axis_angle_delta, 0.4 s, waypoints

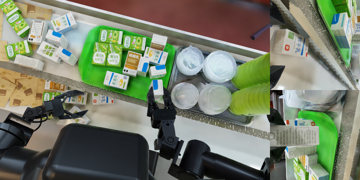R 297 -103 259, 78 29 -55, -28 96 10, 38. L 186 204 62, 46 -77 -43, -86 -51 0, 81. Camera 165 -42 1144, 12 3 -99, 25 -97 0

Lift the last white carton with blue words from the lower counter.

right position: 0.8 0.2 -0.1; rotation: -0.22 -0.82 0.52 12.0; gripper: 2.7
left position: 0.0 0.0 0.0; gripper: 8.2
